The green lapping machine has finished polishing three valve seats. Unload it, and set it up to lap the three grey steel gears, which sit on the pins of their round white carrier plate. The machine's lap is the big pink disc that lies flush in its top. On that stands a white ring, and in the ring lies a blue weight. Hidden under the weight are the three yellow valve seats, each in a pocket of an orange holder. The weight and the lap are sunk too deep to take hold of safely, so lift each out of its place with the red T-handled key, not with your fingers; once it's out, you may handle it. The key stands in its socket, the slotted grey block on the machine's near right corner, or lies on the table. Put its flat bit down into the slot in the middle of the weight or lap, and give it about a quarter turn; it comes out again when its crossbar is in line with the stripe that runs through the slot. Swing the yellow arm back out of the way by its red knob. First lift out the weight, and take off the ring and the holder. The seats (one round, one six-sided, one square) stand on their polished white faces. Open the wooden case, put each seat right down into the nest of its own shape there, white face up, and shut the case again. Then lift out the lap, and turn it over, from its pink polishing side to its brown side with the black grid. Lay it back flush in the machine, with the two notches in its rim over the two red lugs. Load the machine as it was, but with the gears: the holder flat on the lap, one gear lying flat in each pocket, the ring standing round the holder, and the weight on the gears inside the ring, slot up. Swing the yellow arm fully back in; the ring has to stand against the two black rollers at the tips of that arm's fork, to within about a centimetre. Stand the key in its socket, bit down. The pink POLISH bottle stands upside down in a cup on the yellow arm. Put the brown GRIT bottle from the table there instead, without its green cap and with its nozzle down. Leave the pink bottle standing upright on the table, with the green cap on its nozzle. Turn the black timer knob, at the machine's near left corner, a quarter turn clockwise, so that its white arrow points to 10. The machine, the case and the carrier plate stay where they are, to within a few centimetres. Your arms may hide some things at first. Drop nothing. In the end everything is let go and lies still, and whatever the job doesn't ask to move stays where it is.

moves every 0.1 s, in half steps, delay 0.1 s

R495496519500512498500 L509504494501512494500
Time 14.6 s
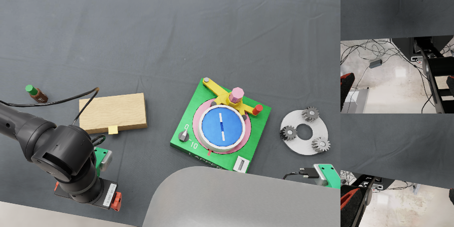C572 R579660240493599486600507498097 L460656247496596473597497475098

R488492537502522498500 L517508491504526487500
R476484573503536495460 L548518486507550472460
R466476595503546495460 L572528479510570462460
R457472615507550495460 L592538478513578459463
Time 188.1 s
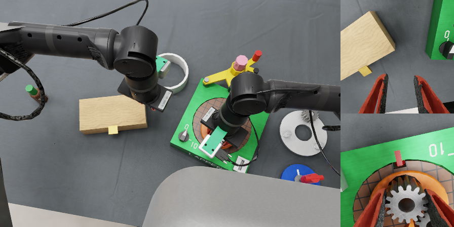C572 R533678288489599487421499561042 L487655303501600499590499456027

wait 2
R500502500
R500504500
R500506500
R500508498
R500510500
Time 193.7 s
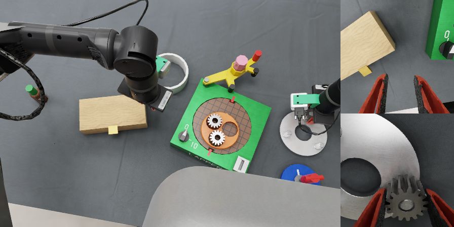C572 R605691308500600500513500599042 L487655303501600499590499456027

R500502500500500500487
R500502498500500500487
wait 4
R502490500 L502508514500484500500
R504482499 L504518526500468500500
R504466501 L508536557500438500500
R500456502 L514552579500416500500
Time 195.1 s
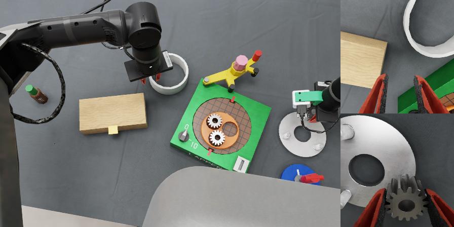C572 R602682307501600500511500599042 L488671329500600501589499546027

R388436489502482502490 L507556537498454500500
R364440487502478502490 L506538509498484500500
R357446482502476500490 L508518499
R360452480502478500490 L504510501
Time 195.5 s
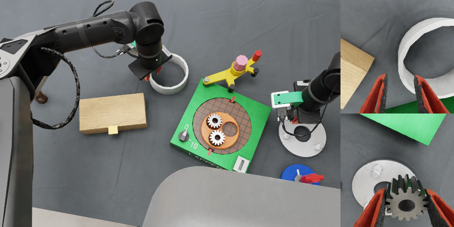C572 R580673303501600500501500600042 L489679334500600500577500564027

R360460480502478502490 L502506502
R360466480502476500490 L502506500
R364476479502476500490 L504504499
R364484479502474500490 L502504500
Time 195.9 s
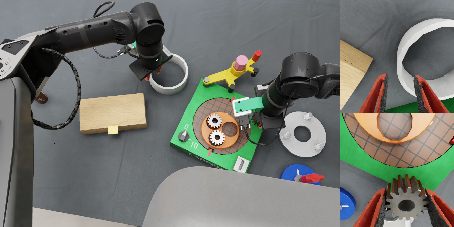C572 R555669299500600500489500599042 L489679334500600500577500564027

R404502482502478500490
R439518488502484500490
R485524496500492498490
R511520502
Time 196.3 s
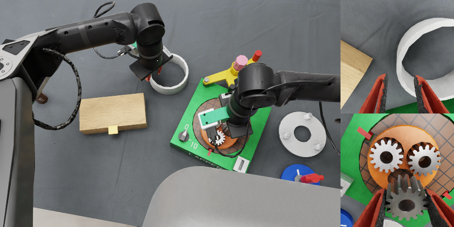C572 R541672295499600501477499597042 L489679334500600500577500564027

R515510504
R511504504
R511498506
R509496507
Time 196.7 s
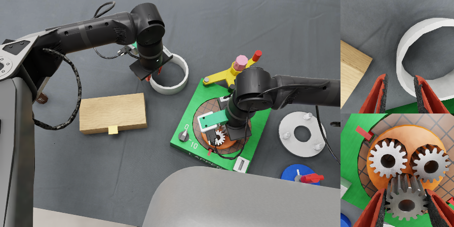C572 R541674295499600500477500597042 L489679334500600500577500564027

R509494507
R509494507
R509494507
R505494505
R503496504
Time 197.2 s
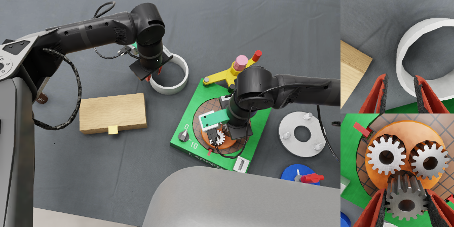C572 R542673296500600501477499597042 L489679334500600500577500564027

hold
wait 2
R503506495 L499518496500498500500
R505514491 L497536494500496500500
R507522491 L496548490
